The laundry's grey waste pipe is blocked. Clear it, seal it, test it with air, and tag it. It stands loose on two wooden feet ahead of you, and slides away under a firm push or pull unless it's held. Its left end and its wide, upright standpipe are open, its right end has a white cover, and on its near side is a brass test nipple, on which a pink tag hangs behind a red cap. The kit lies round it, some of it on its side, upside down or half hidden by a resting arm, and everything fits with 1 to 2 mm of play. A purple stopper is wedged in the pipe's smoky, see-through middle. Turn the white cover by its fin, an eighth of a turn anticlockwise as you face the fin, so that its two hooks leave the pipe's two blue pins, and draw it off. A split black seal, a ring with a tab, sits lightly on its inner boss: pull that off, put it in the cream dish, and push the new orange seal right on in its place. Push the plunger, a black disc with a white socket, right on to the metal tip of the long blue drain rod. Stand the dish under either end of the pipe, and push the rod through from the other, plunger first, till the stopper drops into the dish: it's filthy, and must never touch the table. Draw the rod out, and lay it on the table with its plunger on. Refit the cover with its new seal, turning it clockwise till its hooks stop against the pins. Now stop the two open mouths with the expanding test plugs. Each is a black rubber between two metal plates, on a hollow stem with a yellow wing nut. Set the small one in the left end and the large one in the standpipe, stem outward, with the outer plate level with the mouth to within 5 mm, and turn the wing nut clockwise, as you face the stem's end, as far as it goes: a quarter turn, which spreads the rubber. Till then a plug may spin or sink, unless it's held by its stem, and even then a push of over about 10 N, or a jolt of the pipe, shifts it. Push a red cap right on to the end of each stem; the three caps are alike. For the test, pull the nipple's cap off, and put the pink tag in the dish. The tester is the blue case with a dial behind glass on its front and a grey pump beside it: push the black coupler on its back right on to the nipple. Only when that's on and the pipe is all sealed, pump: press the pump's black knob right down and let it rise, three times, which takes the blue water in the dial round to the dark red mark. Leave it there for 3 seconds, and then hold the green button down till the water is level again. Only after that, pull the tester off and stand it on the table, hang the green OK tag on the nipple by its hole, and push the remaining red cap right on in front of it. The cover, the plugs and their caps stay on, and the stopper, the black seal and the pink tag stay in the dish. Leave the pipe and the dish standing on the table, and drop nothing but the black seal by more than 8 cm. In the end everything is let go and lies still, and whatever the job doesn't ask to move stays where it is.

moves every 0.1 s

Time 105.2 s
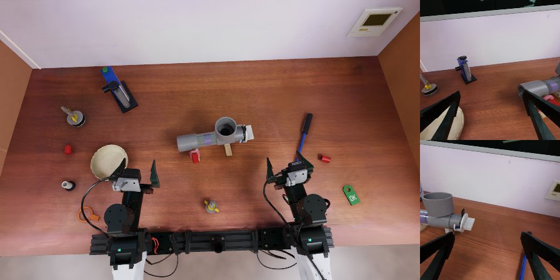C568 R554684311481513597597487521091 L446676309506509599600502494092

R500496503499500500500 L505502499497506503460
R500492506497499500500 L509503497495512506460
R504483514494500501500 L502509495490515513463
R508469520494501501500 L497506493488518518481
R509456524495502501500 L485506493484516523491
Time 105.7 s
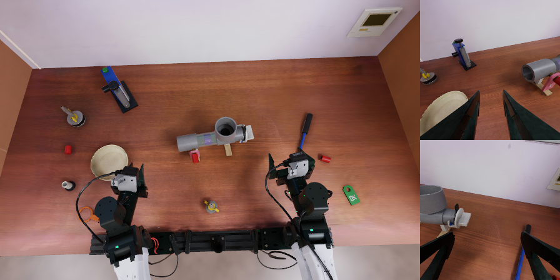C568 R557685316484526595598489519091 L441688308509531595599508488035

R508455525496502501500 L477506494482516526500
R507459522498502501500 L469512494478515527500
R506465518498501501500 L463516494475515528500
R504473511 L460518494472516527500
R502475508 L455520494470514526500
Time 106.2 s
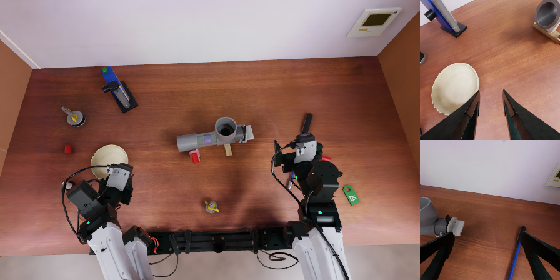C568 R560678322487535593598492517091 L429703303511572568594515468035

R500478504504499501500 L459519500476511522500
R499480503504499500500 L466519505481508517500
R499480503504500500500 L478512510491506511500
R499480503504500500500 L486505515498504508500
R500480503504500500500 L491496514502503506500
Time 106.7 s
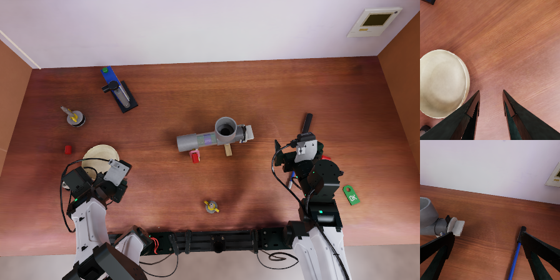C568 R560678322487536592598492517091 L421714302507587549588517457035

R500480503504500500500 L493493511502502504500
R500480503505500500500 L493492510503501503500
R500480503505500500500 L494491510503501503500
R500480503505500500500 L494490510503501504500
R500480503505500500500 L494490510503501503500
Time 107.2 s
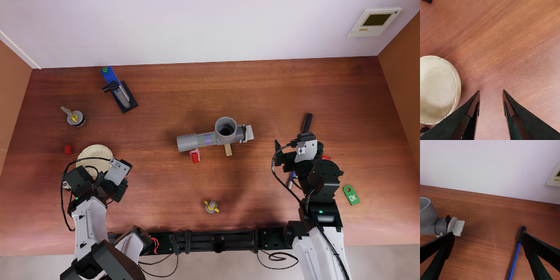C568 R560678322487536592598492517091 L421715303507587549588517456035

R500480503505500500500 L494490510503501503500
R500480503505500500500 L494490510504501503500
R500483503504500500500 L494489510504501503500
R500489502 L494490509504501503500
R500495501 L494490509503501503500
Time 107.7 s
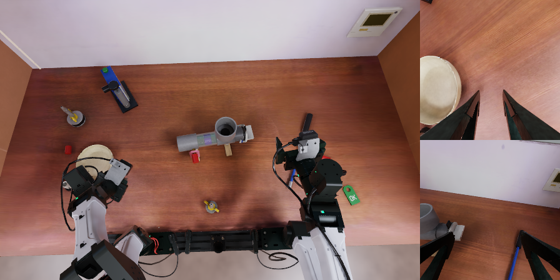C568 R560674323487533594598492517091 L421715303507587549588518456035

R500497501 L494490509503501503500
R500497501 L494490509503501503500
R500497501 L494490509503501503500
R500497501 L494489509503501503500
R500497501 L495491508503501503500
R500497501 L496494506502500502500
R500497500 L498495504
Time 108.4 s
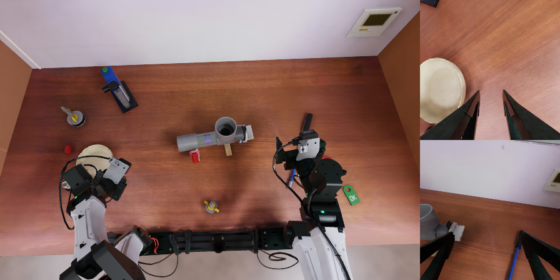C568 R560673323487532594598492517091 L420714304506587550588520456035

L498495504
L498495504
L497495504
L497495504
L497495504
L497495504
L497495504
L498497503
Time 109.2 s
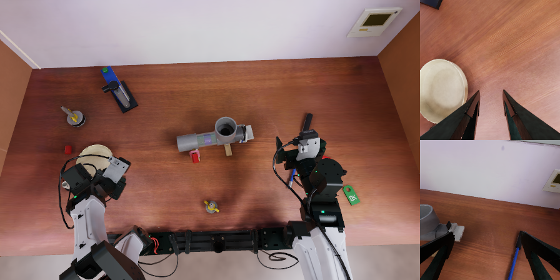C568 R560673323487532594598492517091 L420713305505586550587521456035

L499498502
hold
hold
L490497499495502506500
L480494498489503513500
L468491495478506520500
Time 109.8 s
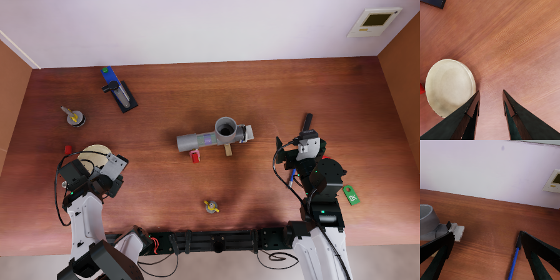C568 R560673323487532594598492517091 L416710306500589545585524453035

L461492491469508524500
L461495495471508523500
L466499498475508519500
L479508498482506511500
L488514498489504506500
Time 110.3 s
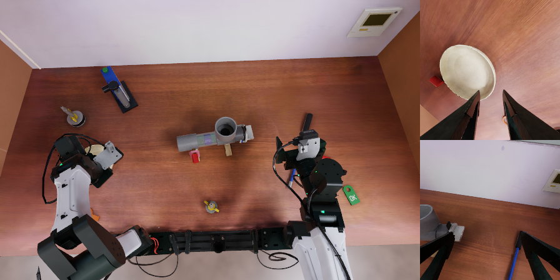C568 R560673323487532594598492517091 L405710307483597519574525438035

L495513496493502503500
L497510497496501501500
L499507496497501500500
L500506496
L500506496
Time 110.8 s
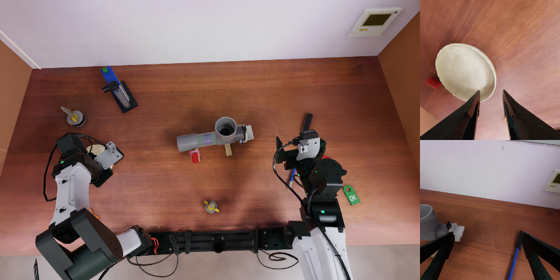C568 R560673323487532594598492517091 L404712307482597517573524436035

L500505496
L500506496
L500506496
L500506496
L500506495
L500505496
L500505495
L500505496
L500505496
L500505496
L500505496
L500505496
L500505496
L500504496
L500503496
L500503497
L501503497
L501503497
L500503497
L501503497
L501503497
L501503497
L499507497
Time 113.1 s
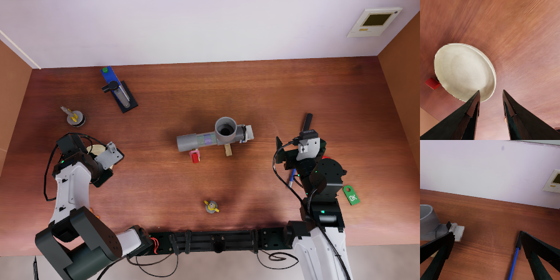C568 R560673323487532594598492517091 L404712307482597516572524435035

L498511498
L498517498
L499521497
L501523494496500498500
L503520490496500498500
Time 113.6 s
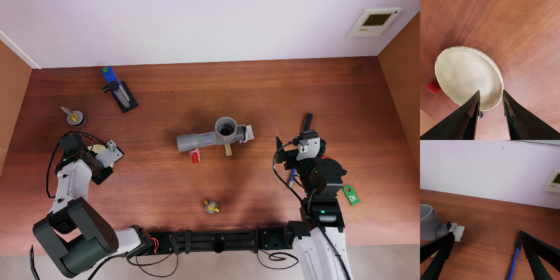C568 R560673323487532594598492517091 L402716310481597517572526435035

L503518490496499498500
L502517491497499499500
L502517491497499498500
L503517490497499498500
L504518489496499497500
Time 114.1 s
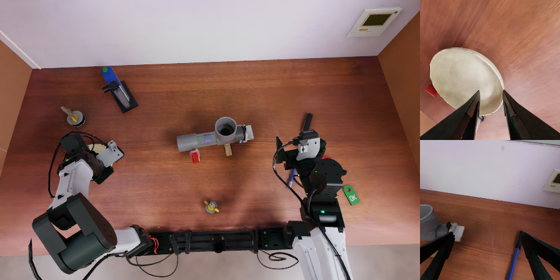C568 R560673323487532594598492517091 L401718311480596519571528436035

L504519487495499497500
L504519487495499497500
L505518487495499497500
L506518486495499497500
L506516485495499497500
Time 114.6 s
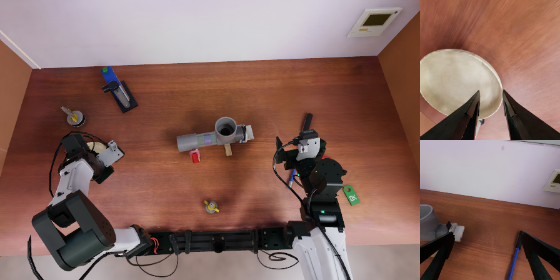C568 R560673323487532594598492517091 L401720312479596519571528436035

L506516485495499497500
L506515485495499497500
L506515485495499497500
L506515485495499497500
L506515485495499497500
L506515485495499497500
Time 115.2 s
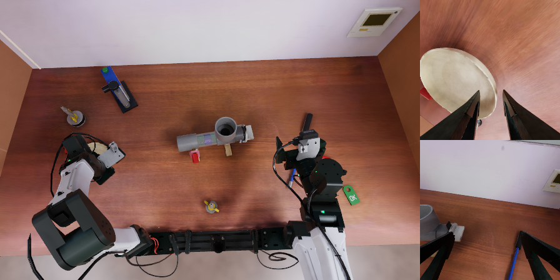C568 R560673323487532594598492517091 L402722310481597516572525435035

L504510489496499497500
L500501497
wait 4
L500498501
L500498501
L500498501
L499498501
L499498501
L499498501
L500498501
L500498501
L499498501
L499498501
R491501501500490498500 L499494503502500502466
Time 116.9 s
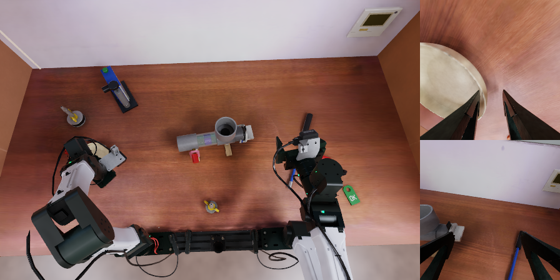C568 R560673323486532594598492518091 L402724308482597514573523435024

R482502502501481495500 L498489504504500503466
R476508505500468490500 L499490504503500502488
R473514506499459486500 L500492503503500501500
R475519510499455483500 L500492503503500501500
R475519511500452482500 L500492503503500501500
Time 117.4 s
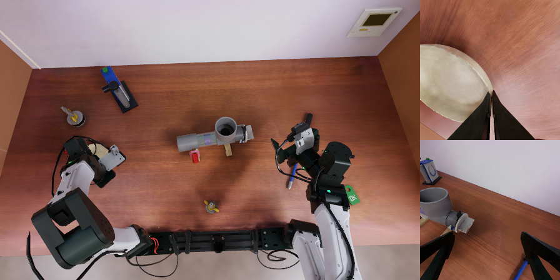C568 R556680327459544580585486551091 L401723308481597514572524435006

R477520512501452482500 L499486507504501502496
R479517513503453483500 L499480511504502502496
R482515514505455484500 L505472513505507502496
R485516515506456485500 L509464517507512502496
R487518516506456486500 L521458523509521503496
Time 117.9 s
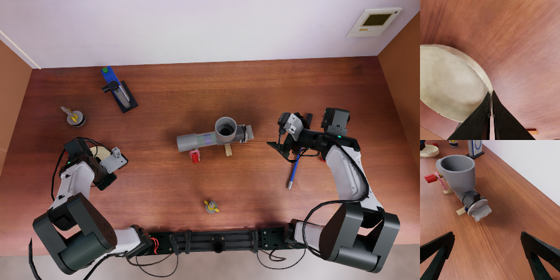C568 R553690330433563540544490589091 L406721304484598511569519430006

R487521517506455487500 L531453528510529504496
R486521516504458490500 L540454528510534503496
R487522515502461491500 L543456527510536502496
R489519513502468493500 L546470524509536501496
R490518511501474495500 L548482521508536501496
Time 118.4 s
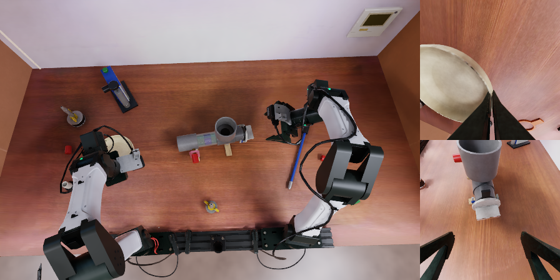C568 R550696336430571502498496600091 L423711308490598519534521408006

R492514506500481497500 L550500517506536499496
R493512504499487499500 L552516512503536498496
R495510500499491500500 L551524509501534498496
R496509499499494500500 L550525508501532498496
R496508497499496501500 L542522507501523498496
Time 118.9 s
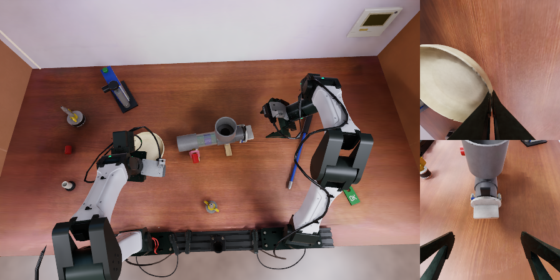C568 R549698339432573493485496599091 L442718311499597523491522403006

R495507497498497501500 L535518506501515498496
R495507496498497502500 L529512507501507498496
R495507496498497502500 L527508507
R496508496498498502500 L527504508
R496508496497498502500 L527502508
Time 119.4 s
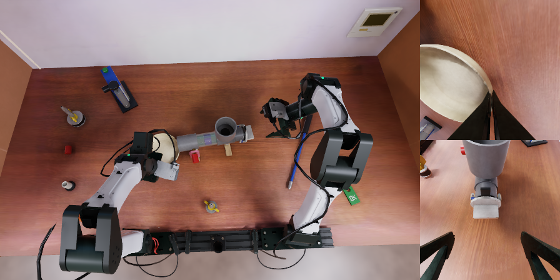C568 R549698339432573493485495599091 L453723311502598522480522405006

R496508496497498502500 L523500508501498499496
R496508496497498502500 L521499508501499499496
R496507496498498502500 L516499508
R496507496498498502500 L512499508
R496507496498498502500 L509499508
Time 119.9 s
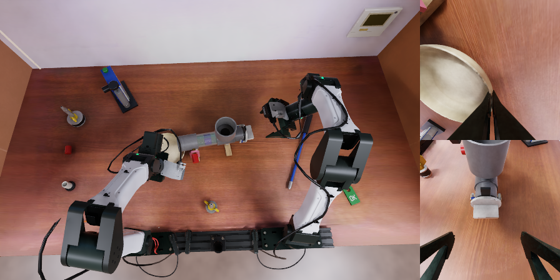C568 R549698339432573493485495599091 L457723312501598522480522404006

R496507496497498502500 L508499507
R496507496497498502500 L508499507
R496506496498498501500 L508499507
R496505497 L508499507
R496504497 L508499507
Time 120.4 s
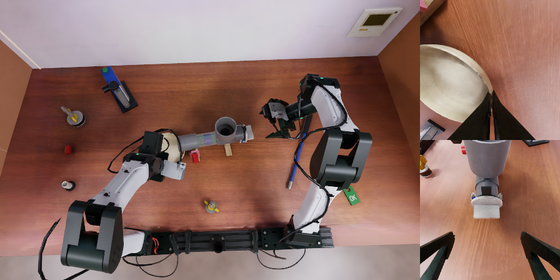C568 R549699339432573492484496599091 L457723312501598522480522404006

R496504497 L508499507
R496504497 L506499506
R497504497 L506499505
R497504497 L506499505
R497504497 L506499505
R498504497 L506499505
R498504497 L506499505
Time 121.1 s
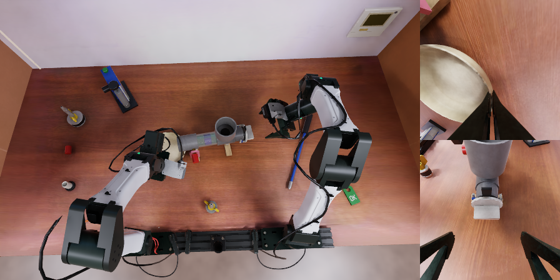C568 R549699339432573492483496599091 L458723313501597522480522404006

R498504497 L505499504
R498504497 L504499503
R498504497 L504499502
R498504497 L503499502
R498504498 L503499502
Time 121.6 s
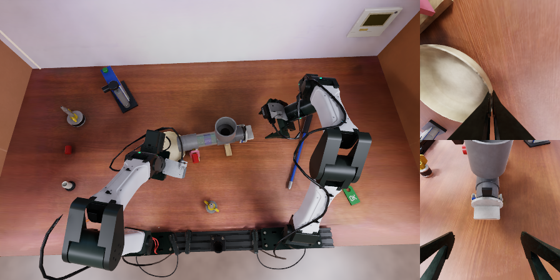C568 R549699339432573491483496598091 L458723313501597522481522404006

R499504498 L503499502
R499503498 L503499502
R499502498 L503499501
R499501498 L503499501
R499501498 L503499501
R499501498 L503499501
R499501498 L503499501
R497503498498501501493 L504504496499501497496
R496504498498501501493 L505509491498502496496
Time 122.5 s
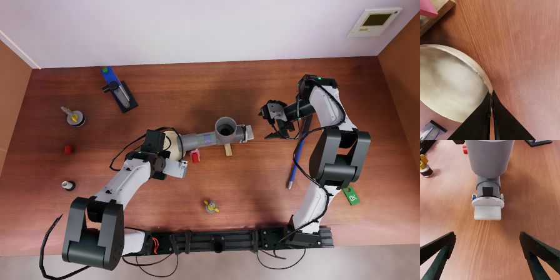C568 R548700338432573490482497598087 L459723314503597523481523405006

R492508498 L503510490497502497496
R488511499 L501512488497502499496
R489509498 L499512487496501500528
R491504499 L498511487496501500528
R496500501 L496504490497501501518
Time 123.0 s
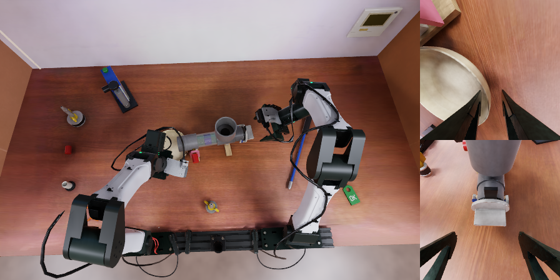C568 R545704337432573488481498598085 L461724314506597523481524405032

R498498501 L495495497500500502500
R499497501 L494488496500500503500
R499497502 L492482495500499504500
R499497502 L493481500503499503500
R499497502 L494479504505499503500
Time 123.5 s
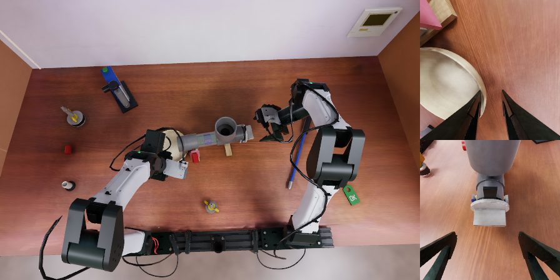C568 R545704337432573488481498598085 L461722312506598521481521404032

R499497502 L494480503504499503500
R499497502 L493480502504499503500
R499497502 L493480503504499503500
R499497501 L493483502504499503500
R500497500 L493484503504499503500
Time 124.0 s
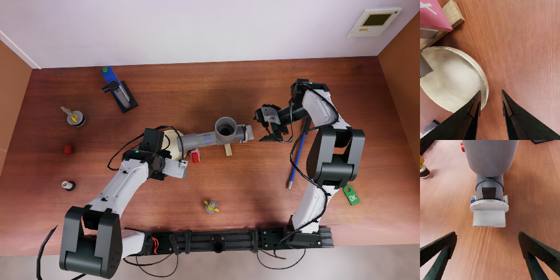C568 R544704337432572489483499598085 L461718312506598521481522404032

R500497500 L493484502503499503500
R500497501 L493483502503499503500
R500496501 L493484503504499503500
R500496501 L493486503504499503500
R500496501 L493488502504499503500
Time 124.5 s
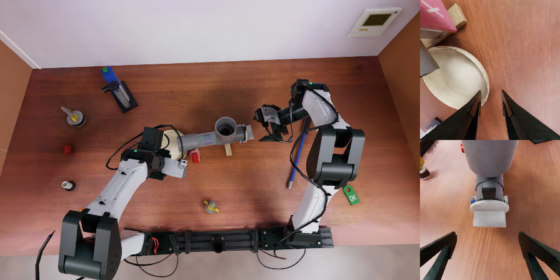C568 R544704337431572489483500599085 L461716311506598521481522404032

R501496501 L493490502504499503500
R501497501 L493490502503499503500
R500497501 L493491501503499503500
R500497501 L493491502503499503500
R500497501 L493491502503499503500
R501497500 L493491501503499503500
R501497501 L493491501503499503500
R500496501 L493491501503499503500
R500497501 L493491502503499503500
R501497501 L493491502503499503500
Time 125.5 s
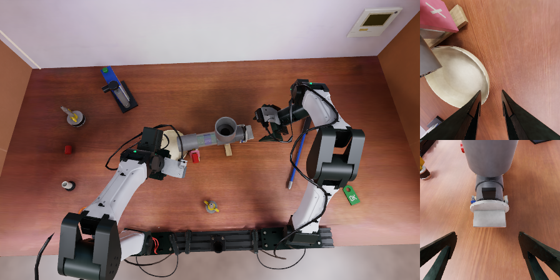C568 R544704337431572489483500599085 L461715312506597522481522405032

R501497501 L493493502503499503500
R501497501 L493494502502499503500
R501497501 L493494501502499503500
R500497501 L493494502502499503500
R501497501 L493494502502499503500
R501497501 L493494502502499503500
R500497501 L493494502502499503500
R500497501 L493494502502499503500
R501497501 L493494502502499503500
R500496501 L495495503503500503500
